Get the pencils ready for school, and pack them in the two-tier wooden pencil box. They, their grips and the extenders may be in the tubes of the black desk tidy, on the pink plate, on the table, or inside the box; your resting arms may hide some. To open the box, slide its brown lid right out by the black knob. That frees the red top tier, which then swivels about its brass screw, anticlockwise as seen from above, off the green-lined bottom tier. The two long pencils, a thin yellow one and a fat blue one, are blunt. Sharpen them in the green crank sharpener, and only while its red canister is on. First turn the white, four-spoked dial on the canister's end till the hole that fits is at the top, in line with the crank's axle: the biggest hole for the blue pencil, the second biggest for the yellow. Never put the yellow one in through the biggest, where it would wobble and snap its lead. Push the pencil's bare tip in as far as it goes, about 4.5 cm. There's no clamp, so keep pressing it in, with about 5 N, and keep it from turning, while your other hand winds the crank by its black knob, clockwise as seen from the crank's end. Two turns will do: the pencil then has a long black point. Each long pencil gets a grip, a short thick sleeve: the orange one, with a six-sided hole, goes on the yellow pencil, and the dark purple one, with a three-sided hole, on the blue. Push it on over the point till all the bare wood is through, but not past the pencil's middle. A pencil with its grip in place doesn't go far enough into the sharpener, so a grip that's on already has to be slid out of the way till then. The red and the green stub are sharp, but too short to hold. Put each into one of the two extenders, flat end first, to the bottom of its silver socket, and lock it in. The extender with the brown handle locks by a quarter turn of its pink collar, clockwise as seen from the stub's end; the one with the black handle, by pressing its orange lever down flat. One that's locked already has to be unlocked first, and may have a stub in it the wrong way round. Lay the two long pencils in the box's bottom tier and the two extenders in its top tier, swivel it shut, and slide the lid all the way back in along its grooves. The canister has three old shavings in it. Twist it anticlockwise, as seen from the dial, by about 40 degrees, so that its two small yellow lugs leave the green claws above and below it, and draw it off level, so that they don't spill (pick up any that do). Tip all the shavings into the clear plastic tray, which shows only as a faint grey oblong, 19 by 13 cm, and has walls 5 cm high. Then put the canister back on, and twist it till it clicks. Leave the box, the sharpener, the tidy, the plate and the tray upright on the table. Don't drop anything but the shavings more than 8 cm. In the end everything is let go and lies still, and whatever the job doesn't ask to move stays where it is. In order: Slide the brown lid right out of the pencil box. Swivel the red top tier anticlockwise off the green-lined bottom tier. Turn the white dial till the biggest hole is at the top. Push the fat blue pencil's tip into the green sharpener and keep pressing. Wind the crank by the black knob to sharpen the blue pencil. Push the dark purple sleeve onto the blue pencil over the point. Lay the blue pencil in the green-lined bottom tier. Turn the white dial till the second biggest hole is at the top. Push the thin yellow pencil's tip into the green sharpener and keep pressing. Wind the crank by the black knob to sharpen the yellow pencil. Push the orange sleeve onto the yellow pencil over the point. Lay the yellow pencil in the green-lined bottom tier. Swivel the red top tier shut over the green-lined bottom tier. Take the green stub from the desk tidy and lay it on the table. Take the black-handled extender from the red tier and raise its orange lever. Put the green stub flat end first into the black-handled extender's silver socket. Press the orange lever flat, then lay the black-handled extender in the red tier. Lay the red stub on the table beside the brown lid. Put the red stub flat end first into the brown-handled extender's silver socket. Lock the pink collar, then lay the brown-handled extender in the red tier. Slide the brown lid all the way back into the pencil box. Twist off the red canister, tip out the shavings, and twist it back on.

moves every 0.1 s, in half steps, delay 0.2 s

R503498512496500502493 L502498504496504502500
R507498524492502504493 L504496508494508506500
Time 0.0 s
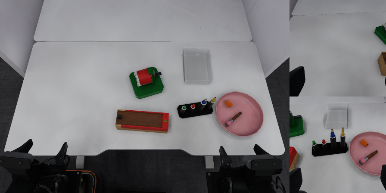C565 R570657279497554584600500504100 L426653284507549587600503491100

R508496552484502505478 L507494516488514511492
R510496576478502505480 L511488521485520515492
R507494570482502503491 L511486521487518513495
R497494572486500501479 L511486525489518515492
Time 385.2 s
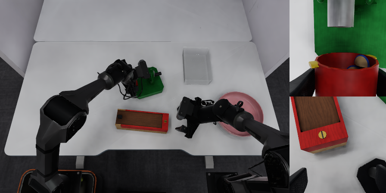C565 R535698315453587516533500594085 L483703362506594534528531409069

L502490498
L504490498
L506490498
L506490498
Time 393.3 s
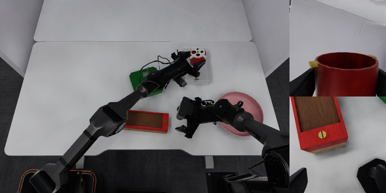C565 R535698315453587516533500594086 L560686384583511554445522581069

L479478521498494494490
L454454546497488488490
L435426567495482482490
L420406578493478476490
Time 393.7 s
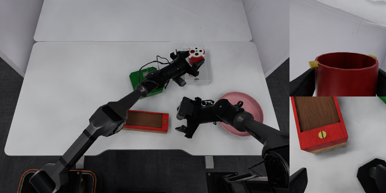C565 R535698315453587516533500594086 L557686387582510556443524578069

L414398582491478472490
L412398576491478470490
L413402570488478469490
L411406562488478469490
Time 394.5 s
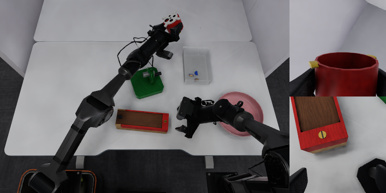C565 R535698315453587516533500594086 L528660413564497576435551557069

L396412547482480463490
L406426537482482465490
L417438530484484467490
L431446523489488473490
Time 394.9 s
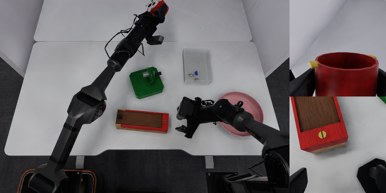C565 R535698315453587516533500594086 L511647422553493585441568543069

L433452519487488471490
L431454517484488469490
L441456513487490473490
L436456511484490469490
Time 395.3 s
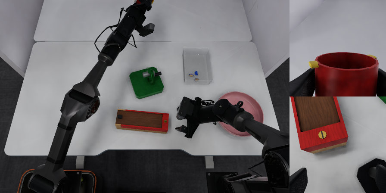C565 R535698315453587516533500594086 L498641426544493590448579532069

L428460511482488465490
L450470506487492473490
L448474506485492473490
L440474505482490469490
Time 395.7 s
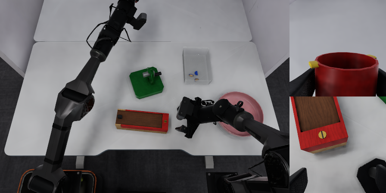C565 R535698315453587516533500594086 L487635429536494593460589521069

L436478503478488463490
L434476501476486459490
L436482497476486457490
L444490495476486459490
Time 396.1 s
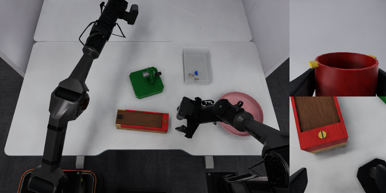C565 R535698315453587516533500594086 L477633430528499596475597508069

L453502490474486463490
L461510486472488463490
L469518481470488463490
L477524479470490463490
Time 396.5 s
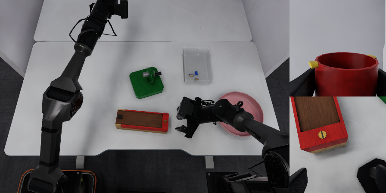C565 R535698315453587516533500594086 L468633430519509598496600492069

L487534473468490465490
L494540468466490468490
L504550462465490470490
L510556457463492470490
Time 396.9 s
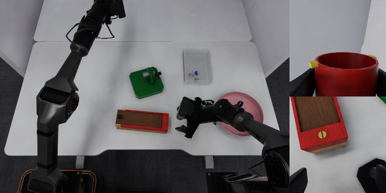C565 R535698315453587516533500594086 L464640426515524596514596474069

L522562451463492472490
L531566446465494476490
L530548455473496481490
L532546452475498485490
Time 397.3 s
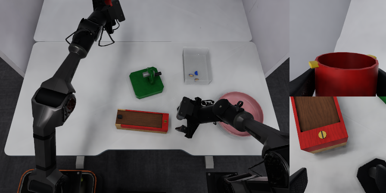C565 R535698315453587516533500594086 L464651419513542590530585456069

L534548448473498487490
L534548448473498487490
L535554444471498489490
L535556440472498491490
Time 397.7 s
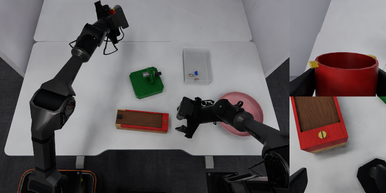C565 R535698315453587516533500594086 L467660412514554583536575445069

L537558436472498493490
L530536455482500495490
L528536453482500495490
L529540445480500497490
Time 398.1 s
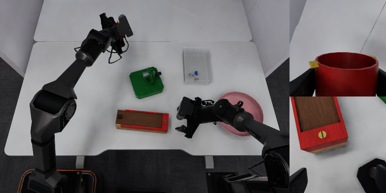C565 R535698315453587516533500594086 L471670403513566574539565435069

L533550434476500497490
L528536449482500497490
L527538447482500499490
L527540441480502499490
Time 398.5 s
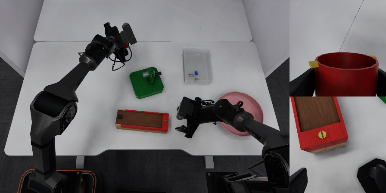C565 R535698315453587516533500594086 L474677395513574566539557428069

L529548431476502501490
L525536447482502501490
L523538445482502501490
L523540437482504503490
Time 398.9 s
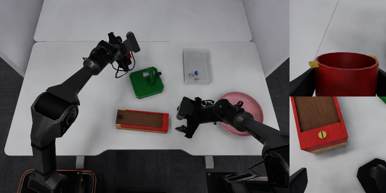C565 R535698315453587516533500594086 L477684386512581557538549422069

L524548425478504505490
L521536441484504503490
L523534443484504505490
L521532443484506505490
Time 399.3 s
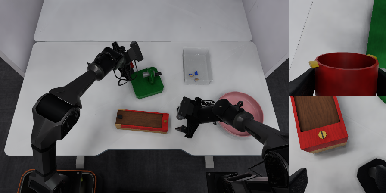C565 R535698315453587516533500594086 L480691377511587549536542417069

L521534441484506505490
L519532445484506505490
L514520461490504502490
L517514469492504502490
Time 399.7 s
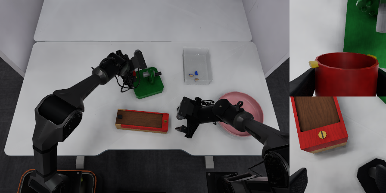C565 R535698315453587516533500594086 L482696370509590542533537413069

L519516471492504502490
L521516473492502502490
L521516475492502502490
L521518477492502502490
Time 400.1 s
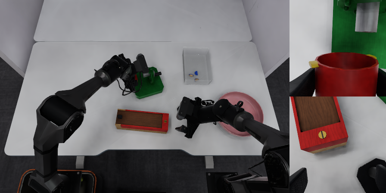C565 R535698315453587516533500594086 L484698367509592539531535412069

L517516481494502502490
L517512487
L522508491
L520508493
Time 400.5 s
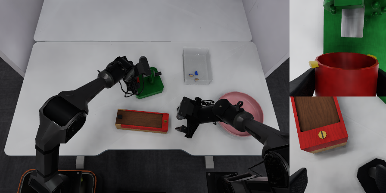C565 R535698315453587516533500594086 L486699365508593537530533411069

L516508493
L510508492
L508508492
L506508492
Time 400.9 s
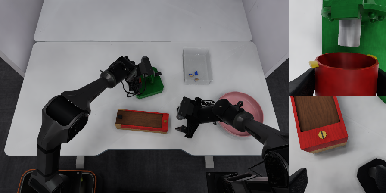C565 R535698315453587516533500594086 L487699365508593537530533411069

L506506492
L506506492
L504504494
L502504498
L500502498
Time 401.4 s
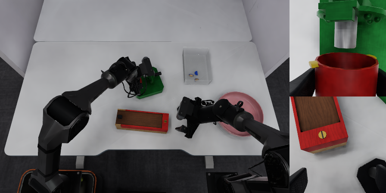C565 R535698315453587516533500594086 L488700364508593536530533410069

hold
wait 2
L510500502498500498490
L520498505498502496490
L526500507
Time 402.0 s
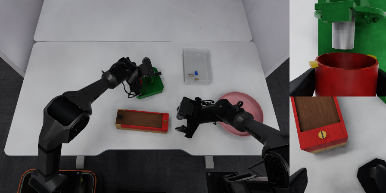C565 R535698315453587516533500594086 L488700364508593536530532410069

L528500507
L524502507
L520502505
L514500503
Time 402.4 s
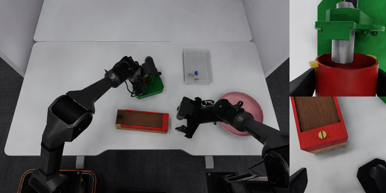C565 R535698315453587516533500594086 L492700365509593535530531410069

L514498505
L516498505
L516498505
L512498503
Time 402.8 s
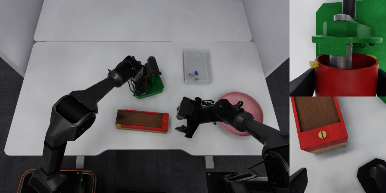C565 R535698315453587516533500594086 L495701366509593535529531410069

L506498502
L502498502
hold
hold
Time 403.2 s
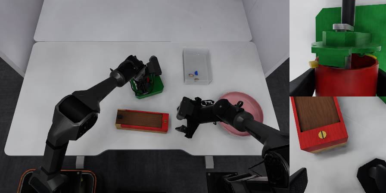C565 R535698315453587516533500594086 L496701366509593535529531410069

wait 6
L504500502498498502490
L506502504
L510502504
L512502501
L512500501
L510500500
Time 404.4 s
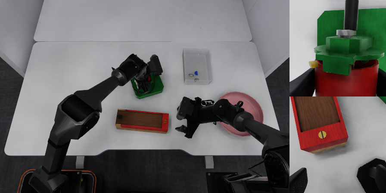C565 R535698315453587516533500594086 L497701367509593535530531410069

L508498500
L510498502
L512498503
L510498502
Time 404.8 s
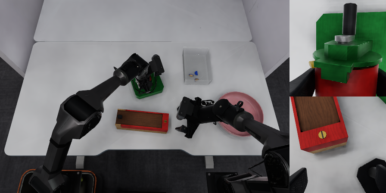C565 R535698315453587516533500594086 L499701367508594534530530410069

L510498502
L510498502
L510498502
L510498502
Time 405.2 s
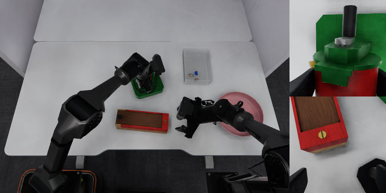C565 R535698315453587516533500594086 L499701367507594533530530409069

L510498502
L510498502
L508498502
L508498502
L508498502
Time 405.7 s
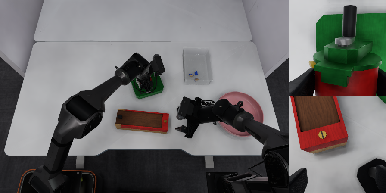C565 R535698315453587516533500594086 L499701367507594534530530409069

L508498502
L506498502
L506498502
L506498502
L506500502
L506498502
L506498502
L506498502
L506498502
L504498502
L506500502
L504498502506502500490
L504498502512502501490
L504500502522500503490
L504500504530500507490
L504500504536500508490
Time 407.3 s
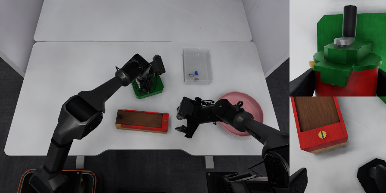C565 R535698315453587516533500594086 L499701367505592538529535411069

L504498504536500508490
L504500504536500508490
L504498502538502508490
L504498502538502508490
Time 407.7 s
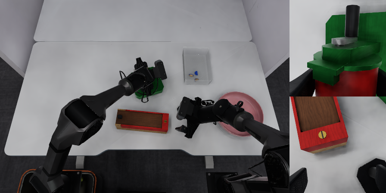C565 R535698315453587516533500594086 L498700368499583556527554420069

L504498504539502510490
L502498504537502510490
L502498504539502510490
L502496504539500510490
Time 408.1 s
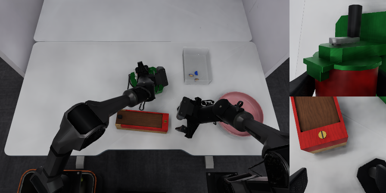C565 R535698315453587516533500594086 L498700368495569572522571433069

L502494504539500510490
L502494504539500510490
L502494504541500510490
L502494504534500508490
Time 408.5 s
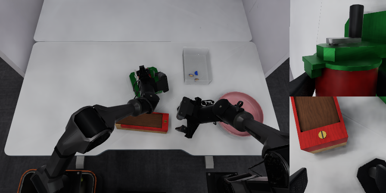C565 R535698315453587516533500594086 L498700369491553585517584449069

L502494504526500507490
L498494506512500501490
L496496506502498500490
L494498506498500500490
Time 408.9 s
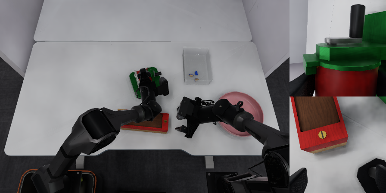C565 R535698315453587516533500594086 L498700369489542590514590459069

L492498506494498500490
L492498506
L492498506
L492498506
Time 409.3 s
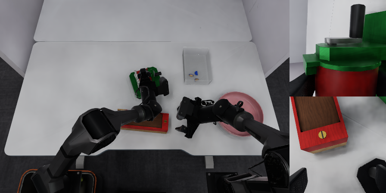C565 R535698315453587516533500594086 L498700369488544589515589458069

L492498506
L492496506
L492498506
L492498506
L492498506
L492498506
L492498506
L492498506
L492498506
L492498506
L492498506
L492498506
L492498506
L492498506
L492498506
L492498506
L492498506
L492498506
L492498506
L492498506
L492498506
L492498506
L492498506
L492498506
L492498506
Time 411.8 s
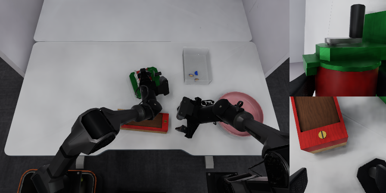C565 R535698315453587516533500594086 L498700369488545589515589457069

L492498506502500500514
L492498506502500500507
L490496506
L482494507502498508500
L482494505502498508500
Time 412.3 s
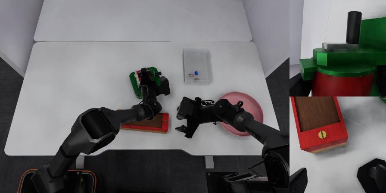C565 R535698315453587516533500594086 L500700369491546588518588456076

L484494505502498508500
L484496505502498506500
L486496505502496504511
L488494503502496502511
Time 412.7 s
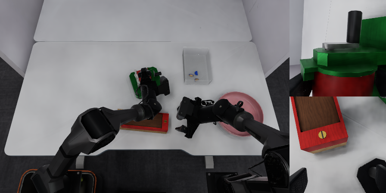C565 R535698315453587516533500594086 L500700369491546588515588455076

L490494502502496502506
L492496502
L494496500
L496498500
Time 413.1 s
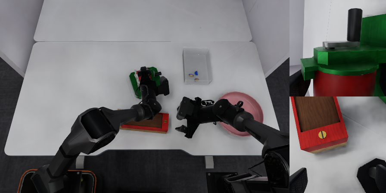C565 R535698315453587516533500594086 L499700369490545589514589456086

L498498498
L502498494
L503490478
L504482464
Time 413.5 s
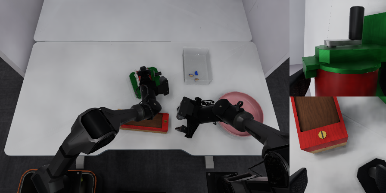C565 R535698315453587516533500594086 L498700369490545589514589457086

L508484468
L512484467
L510486467
L508486468
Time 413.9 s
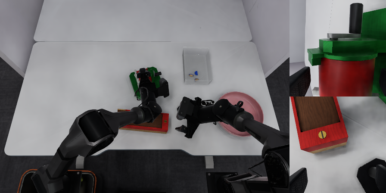C565 R535698315453587516533500594086 L498697365489545589514589457086

L509486472
L509488476
L507492482
L507492482
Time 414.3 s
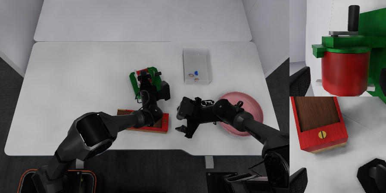C565 R535698315453587516533500594086 L499695361489545589514589457086

L507492480
L507492478
L507492482
L507496488
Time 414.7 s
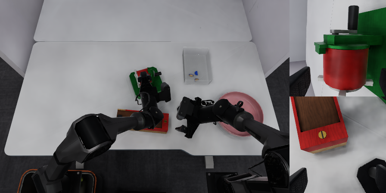C565 R535698315453587516533500594086 L499694358489545589514589457086

L506498494
L504498494
L504498494
L506498496
L506500496
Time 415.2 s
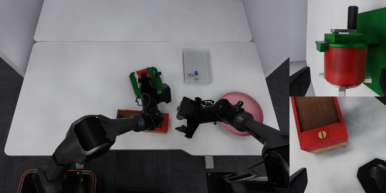C565 R535698315453587516533500594086 L499694357489545589514589457086

L504500498
hold
hold
hold
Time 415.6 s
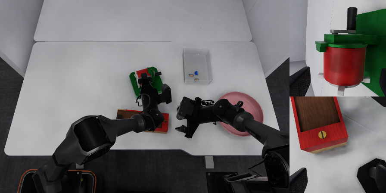C565 R535698315453587516533500594086 L500694357489545589515589457086

L500492500
L500484498
L500466496
L500450492
L500440492
L500434490
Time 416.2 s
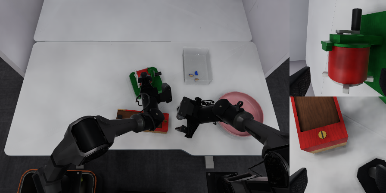C565 R535698315453587516533500594086 L500689356489545589516589457086

L500434492
L500434492500504502500
L502448494
L502462496
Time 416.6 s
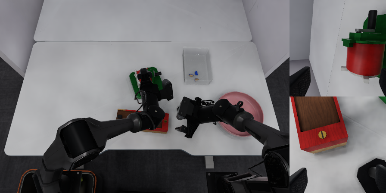C565 R535698315453587516533500594086 L499678355489545589516589457086

L504480500
L504490502
L504494502
L504496502
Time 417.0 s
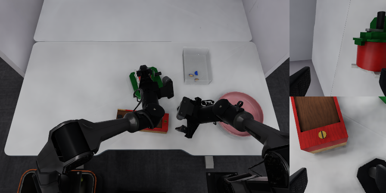C565 R535698315453587516533500594086 L499674354490545589515589457086

L504496502
L504496502
L502496502
hold
hold
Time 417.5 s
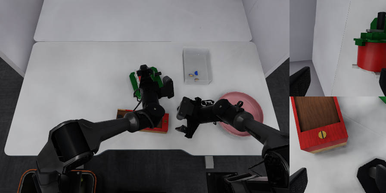C565 R535698315453587516533500594086 L500674354490545589515589457086

hold
hold
hold
hold
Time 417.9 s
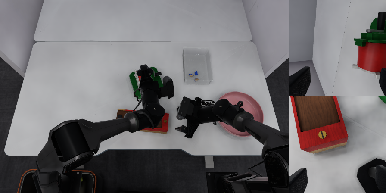C565 R535698315453587516533500594086 L500674354490545589514589457086

hold
hold
hold
hold
